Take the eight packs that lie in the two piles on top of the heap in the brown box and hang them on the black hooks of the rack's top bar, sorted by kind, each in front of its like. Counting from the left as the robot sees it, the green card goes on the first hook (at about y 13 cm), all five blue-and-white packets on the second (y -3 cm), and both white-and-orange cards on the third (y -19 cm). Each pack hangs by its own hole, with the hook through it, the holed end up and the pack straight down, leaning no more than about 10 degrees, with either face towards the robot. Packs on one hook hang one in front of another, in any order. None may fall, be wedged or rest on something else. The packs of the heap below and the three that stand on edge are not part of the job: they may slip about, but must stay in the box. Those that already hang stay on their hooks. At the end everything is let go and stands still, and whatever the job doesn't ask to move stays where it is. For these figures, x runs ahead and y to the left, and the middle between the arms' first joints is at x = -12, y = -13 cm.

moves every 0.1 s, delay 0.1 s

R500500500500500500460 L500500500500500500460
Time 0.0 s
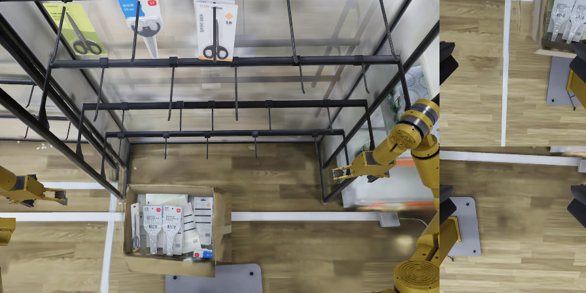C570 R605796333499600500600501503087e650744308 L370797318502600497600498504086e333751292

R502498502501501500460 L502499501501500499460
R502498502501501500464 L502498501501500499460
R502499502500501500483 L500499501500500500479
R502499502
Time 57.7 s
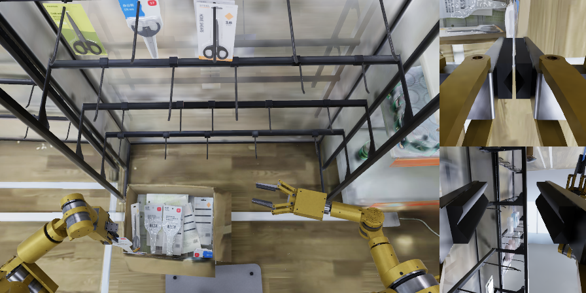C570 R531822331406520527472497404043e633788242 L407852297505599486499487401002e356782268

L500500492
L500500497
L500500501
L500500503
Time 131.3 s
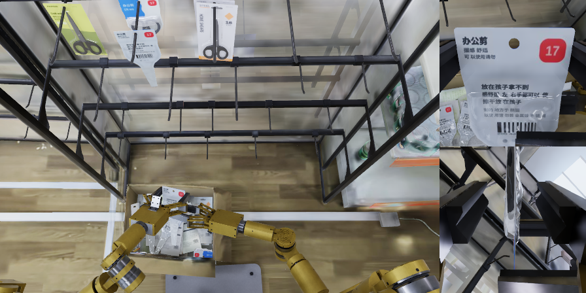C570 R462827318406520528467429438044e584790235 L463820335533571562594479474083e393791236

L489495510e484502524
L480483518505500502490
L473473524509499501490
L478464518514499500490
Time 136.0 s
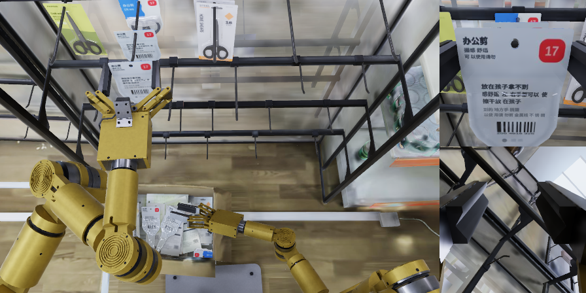C570 R462827318406520528467429438044e584790235 L460665363496518598600500504083e420681306

L500500502e487484500
L496496503
L498498503
L498500502
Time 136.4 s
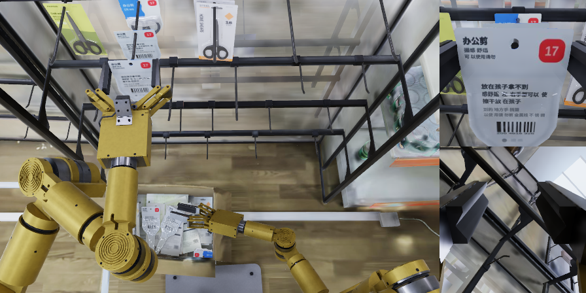C570 R462827318406520528467429438044e584790235 L460665364496518598600500504083e416678307

L499501502e490487499
L499501502e488484498
L496496503
L498499503
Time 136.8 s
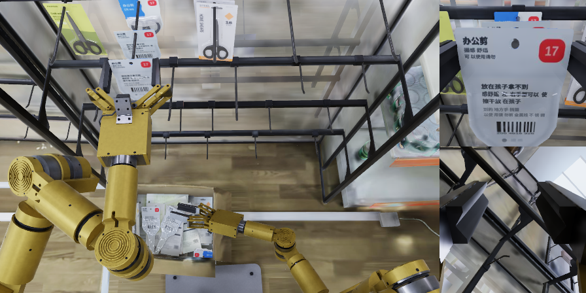C570 R462827318406520528467429438044e584790235 L460665365496518598600501504083e413674307

L499501502
L500501502e492489497
L500501502e491486497
L497497502
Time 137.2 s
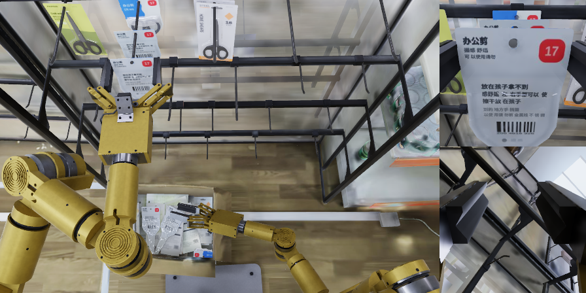C570 R462827318406520528467429438044e584790235 L460666366496518598600501504083e412673306

L499499502
L499501503
L499501503e494492498
L499501502e493489497
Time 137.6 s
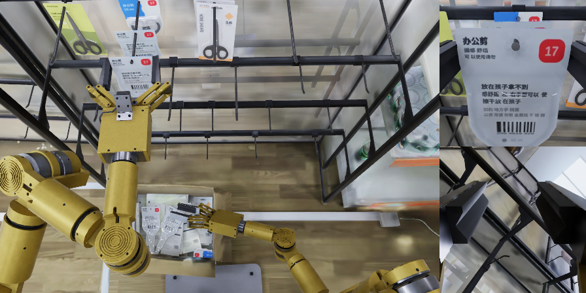C570 R462827318406520528467429438044e584790235 L460666367496518598600500504083e410671306

L498498502
L499500502
L499501502
L500501502
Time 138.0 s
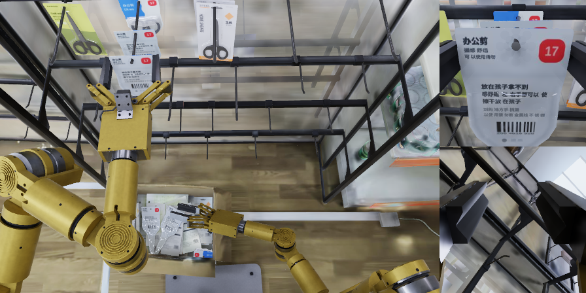C570 R462827318406520528467429438044e584790235 L460666367496518598600501504083e408669306

L500501502e496493497
L500500500
L500500500
L502502500
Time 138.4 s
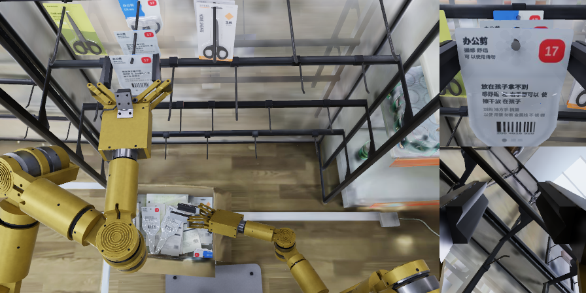C570 R462827318406520528467429438044e584790235 L460667368496518598600501504083e407668305

hold
L500501501
L499501502
L500501502
L500501502
L500501502
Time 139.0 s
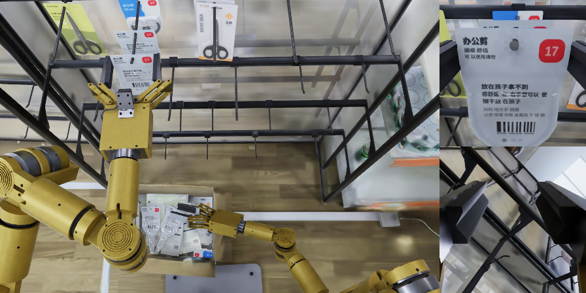C570 R462827318406520528467429438044e584790235 L460667368496517598600501504083e407668305

L499501503e495495498
L499501503e494494498
L499499501
hold
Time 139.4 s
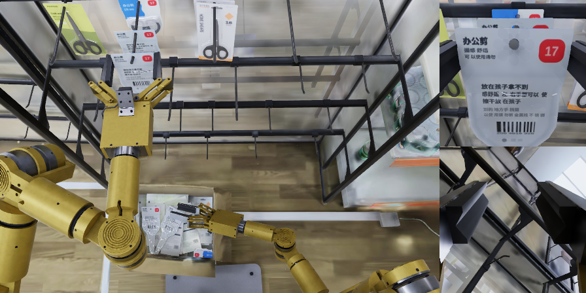C570 R462827318406520528467429438044e584790235 L460667369496518598600500504083e406667305

hold
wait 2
L500500500499500500514
L499500500499500500509
L500500500500500500507
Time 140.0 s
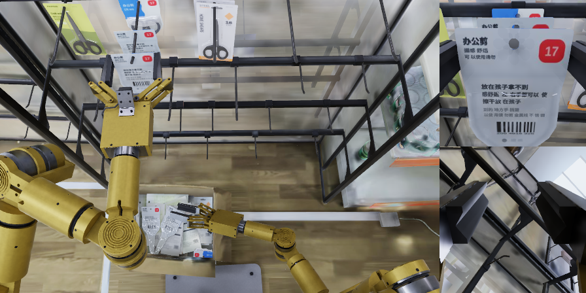C570 R462827318406520528467429438044e584790235 L460668369496518598600501504088e406667305

hold
hold
hold
hold
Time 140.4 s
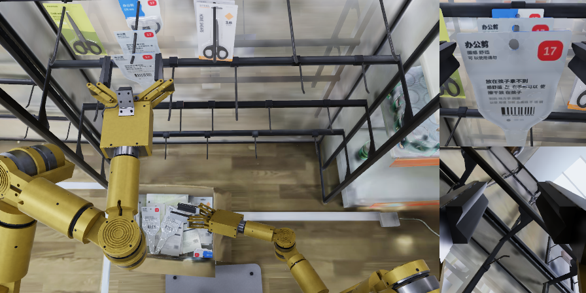C570 R462827318406520528467429438044e584790235 L460668369496518598600501504090e406667305

L500498495502500500500
L500496489505500500500
L502496486506501500500
L502496486505501501500
